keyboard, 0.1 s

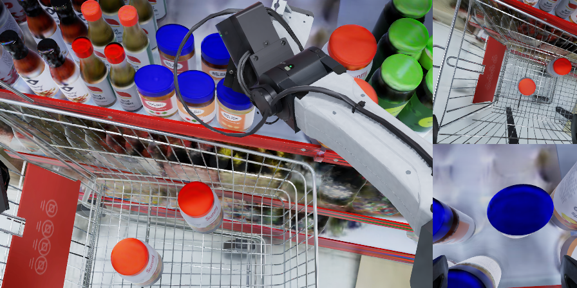R 88 660 399, 11 78 61, 96 7 -26, 85. L -286 510 165, -7 90 43, 98 -2 20, 98. Camera 802, 0 92 38, 100 0 0

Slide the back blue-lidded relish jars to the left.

R> d1 f7 w5
